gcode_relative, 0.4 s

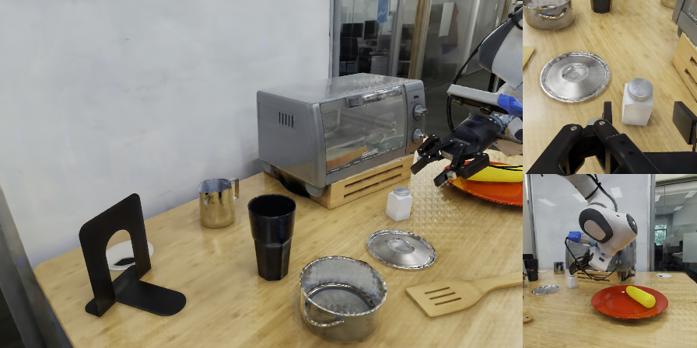R 591 -123 93, 27 81 -52, 95 -30 3, 60. Camera 299 560 396, 71 -58 -41, -64 -77 -2

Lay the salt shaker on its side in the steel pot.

G91 G1 X-0.6 Y0.1 Z-1.3 A0.2 B0.2 C-0.4 S60.3
